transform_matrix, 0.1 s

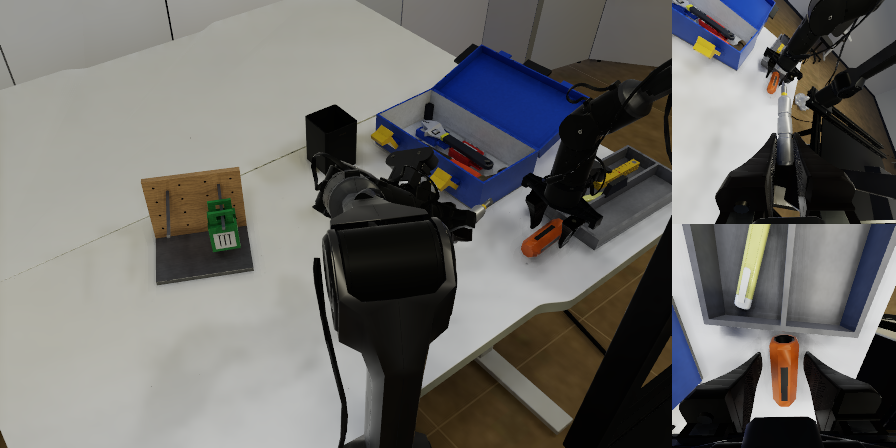R 240 -246 23, 2 0 -100, -99 -10 -2, 50. L 212 23 184, -13 -78 -61, -80 -28 53, 18. Camera -230 524 803, 61 -41 -68, -56 -83 0
right matrix: 0.103 -0.995 0.018 0.240 -0.995 -0.103 0.005 -0.246 -0.003 -0.019 -1.000 0.023; gripper: 0.050
left matrix: 0.581 -0.804 -0.127 0.212 -0.556 -0.279 -0.783 0.023 0.594 0.526 -0.609 0.184; gripper: 0.018

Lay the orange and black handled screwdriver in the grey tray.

right matrix: 0.117 -0.993 -0.001 0.239 -0.993 -0.117 0.001 -0.247 -0.001 0.001 -1.000 0.018; gripper: 0.051
left matrix: 0.577 -0.801 -0.161 0.199 -0.555 -0.240 -0.796 -0.008 0.599 0.549 -0.583 0.192; gripper: 0.000
